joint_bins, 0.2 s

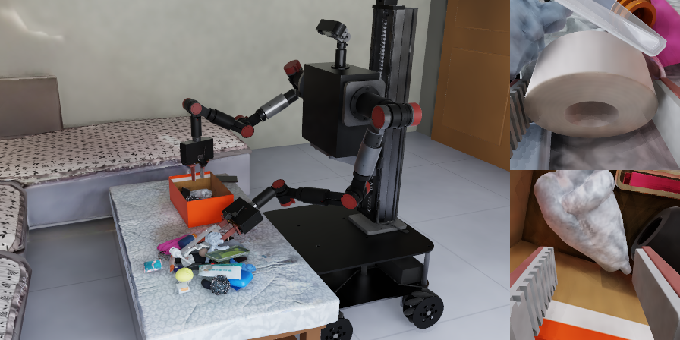R joints 150 -86 -99 -59 11 118 -106, 486 -291 107, 1 0 -100, 92 38 1, 38. L joints -90 -110 143 -66 75 66 -86, 519 117 35, 87 17 -46, 19 -98 0, 57. Camera 943 1677 869, -32 -88 -34, -94 34 0

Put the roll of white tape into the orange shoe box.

128 128 128 128 128 128 128 133 132 128 131 119 128 132 134 180
